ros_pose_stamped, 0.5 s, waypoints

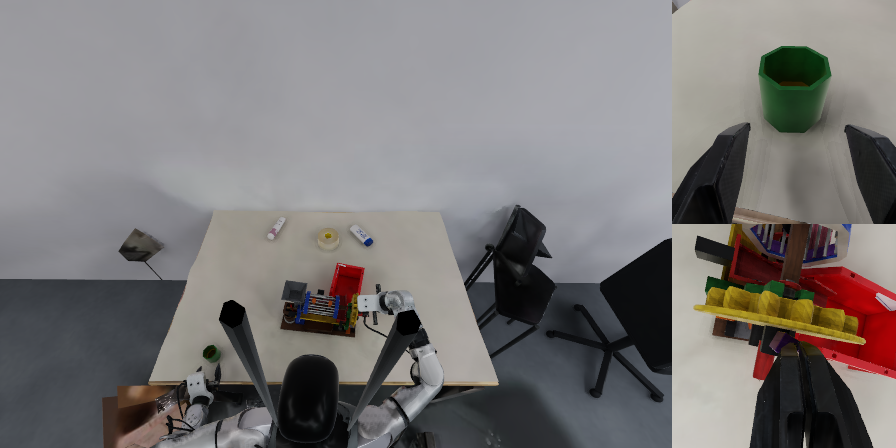R 349 -123 188, 23 58 -78, 93 11 36, 0. L 164 387 37, 91 22 -37, 23 -97 0, 55. Camera -49 -47 1061, 65 3 -76, 6 -100 1
right_pose: {position: {x: 0.3493, y: -0.1226, z: 0.1881}, orientation: {x: -0.586, y: -0.739, z: -0.318, w: 0.095}}
right_gripper: {position: 0.0000}
left_pose: {position: {x: 0.1639, y: 0.3872, z: 0.0373}, orientation: {x: -0.821, y: -0.096, z: -0.559, w: 0.067}}
left_gripper: {position: 0.0552}

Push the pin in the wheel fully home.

right_pose: {position: {x: 0.3489, y: -0.1245, z: 0.1792}, orientation: {x: -0.590, y: -0.738, z: -0.314, w: 0.096}}
left_pose: {position: {x: 0.1640, y: 0.3872, z: 0.0374}, orientation: {x: -0.820, y: -0.096, z: -0.560, w: 0.067}}
left_gripper: {position: 0.0556}
